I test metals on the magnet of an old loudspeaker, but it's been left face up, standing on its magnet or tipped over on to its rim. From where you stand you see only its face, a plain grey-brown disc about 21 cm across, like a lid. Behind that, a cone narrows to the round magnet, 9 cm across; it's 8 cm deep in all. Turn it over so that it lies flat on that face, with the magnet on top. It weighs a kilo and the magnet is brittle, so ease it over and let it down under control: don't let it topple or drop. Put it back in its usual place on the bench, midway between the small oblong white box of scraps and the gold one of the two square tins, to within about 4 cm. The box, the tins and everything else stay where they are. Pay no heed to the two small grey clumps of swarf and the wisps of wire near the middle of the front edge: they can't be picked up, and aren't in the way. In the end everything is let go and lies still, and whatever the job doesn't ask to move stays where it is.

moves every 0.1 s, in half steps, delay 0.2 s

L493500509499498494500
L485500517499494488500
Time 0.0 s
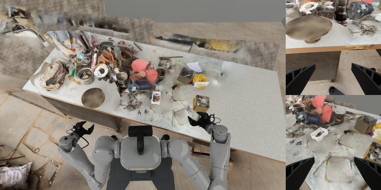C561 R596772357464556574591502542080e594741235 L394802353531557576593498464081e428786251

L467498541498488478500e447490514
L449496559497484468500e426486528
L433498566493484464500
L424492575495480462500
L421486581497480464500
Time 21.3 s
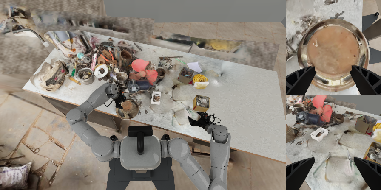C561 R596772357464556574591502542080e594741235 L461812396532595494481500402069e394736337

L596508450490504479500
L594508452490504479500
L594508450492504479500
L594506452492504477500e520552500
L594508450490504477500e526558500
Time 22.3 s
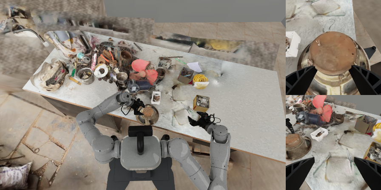C561 R596772357464556574591502542080e594741235 L507812381565575488482501402069e403754338

L581506463492488481500e528562480
L578506467493486483500e532566475
L580506471495484482500
L578506475495484482500
L576504478495484482500
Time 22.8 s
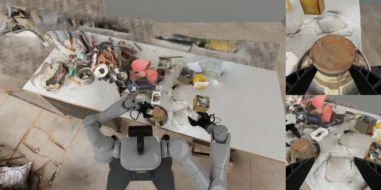C561 R596772357464556574591502542080e594741235 L527812378577564498496501400069e410766335

L575504486497484484500
L575504490497482486500
L574502500497482486500
L573502504499482486500
L569504512499480488500e566546472
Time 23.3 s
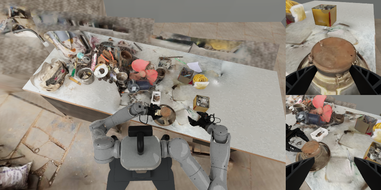C561 R596772357464556574591502542080e594741235 L545812379584553513515501401069e420778331

L567504514499480488500e570542470
L564502521499480490500
L562502525499482492500
L559502533499482492500
L557502537499484492500
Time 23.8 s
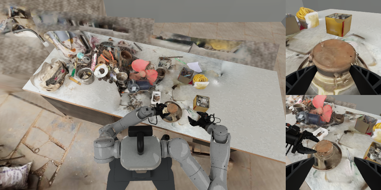C561 R596772357464556574591502542080e594741235 L560812387584545532535501406069e436786326

L554502540499486494500
L550502544500486496500
L544498544500488498500
L540498543500492500500e561486507
L533498535500494500500e551486508
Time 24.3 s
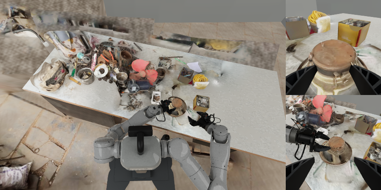C561 R596772357464556574591502542080e594741235 L573812399579541545549499413069e452786327

L528498526
L519500514
L513500509
L508500501
L506500496
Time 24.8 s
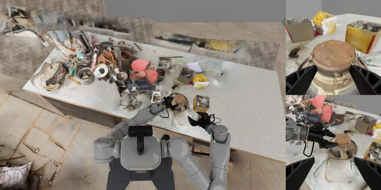C561 R596772357464556574591502542080e594741235 L578812408577541548553500415069e462783330

L505500494
L505502494
L505502494
L505500492
L505500492
L503502492
L503502492
L505502492
L505500492
L503502492
L503502492
L493496485500500498512
L480492476500500498512
L448484460498502500506
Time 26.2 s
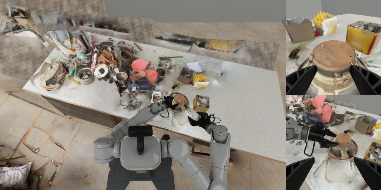C561 R596772357464556574591502542080e594741235 L578811408577541549553500415071e461783330

L423472448
L411460447
L409456445
L409452447
L409450447e426516454
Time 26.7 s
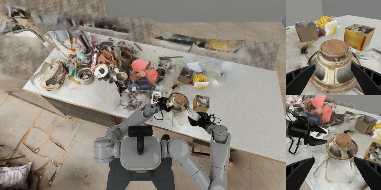C561 R596772357464556574591502542080e594741235 L562802399577541549554500416080e446788324

L416452451e434510457
L426452454
L449468466
L470482476
L490498481
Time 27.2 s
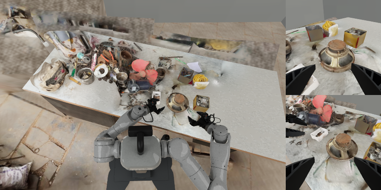C561 R596772357464556574591502542080e594741235 L540788390577541550554500416080e429791316

L501502486
L505506488
L505506490
L505506490
L505506490
L505506488
L505506490
L503504492
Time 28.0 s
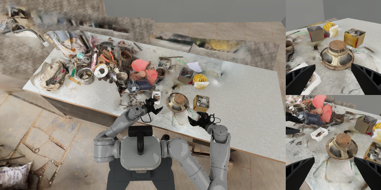C561 R596772357464556574591502542080e594741235 L537786388577541549554500416080e426791314

L503502492
L503502492
L505502492
L505504492
L503504492
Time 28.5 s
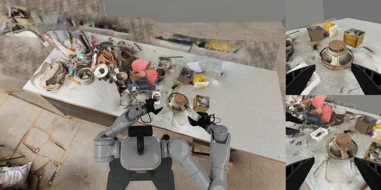C561 R596772357464556574591502542080e594741235 L537786388577541549554500416080e426791314

L503502492
L503502492
L505504492
L505504494
L503504494
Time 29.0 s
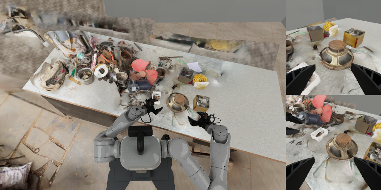C561 R596772357464556574591502542080e594741235 L537786388577541549554500416080e426791314

L503504494
L505502492
L505502492
L503502494
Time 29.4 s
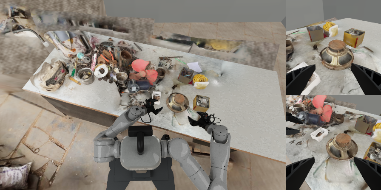C561 R596772357464556574591502542080e594741235 L537786388577541549554500416080e426791314

L503502494
L505504492
L505502492
L503502494
L503502494
done
